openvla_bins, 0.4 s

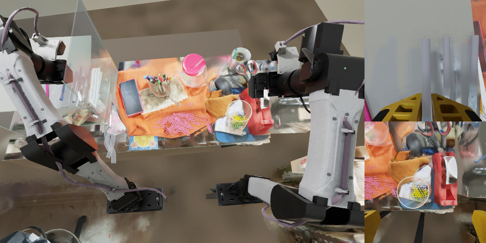R 261 -102 561, -3 -9 100, 100 -8 3, 94. L -381 -142 622, 0 2 100, 100 -3 0, 7. Camera 798, -1 -38 -93

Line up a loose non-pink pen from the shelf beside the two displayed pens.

128 128 128 128 128 128 255 128 129 131 129 128 129 0
